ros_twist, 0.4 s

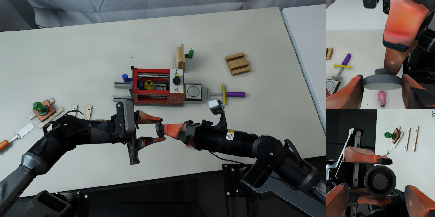R 140 -59 290, 37 86 -35, 0 -38 -93, 58. L 153 -23 275, -1 -94 -34, -100 1 1, 40. Camera 6 -2 869, 32 -7 -94, -14 -99 2

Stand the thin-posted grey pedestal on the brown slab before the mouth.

right_twist: {linear: {x: 0.012, y: 0.025, z: -0.011}, angular: {x: 0.00, y: 0.00, z: 0.00}}
right_gripper: {position: 0.057}
left_twist: {linear: {x: 0.000, y: 0.000, z: 0.000}, angular: {x: 0.00, y: 0.00, z: 0.00}}
left_gripper: {position: 0.028}
